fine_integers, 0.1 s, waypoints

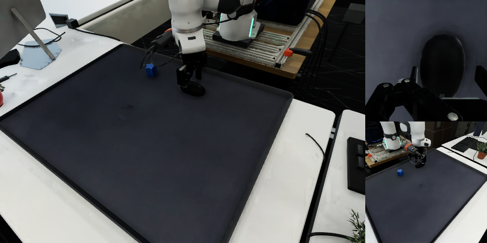R 405 28 26, 0 0 -100, -100 -1 0, 78. Camera 887 350 488, -52 -41 -75, -56 82 -6
40495,2777,2582,-22293,22126,-15,7784

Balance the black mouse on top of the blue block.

41072,2766,1962,-22395,22059,84,7761
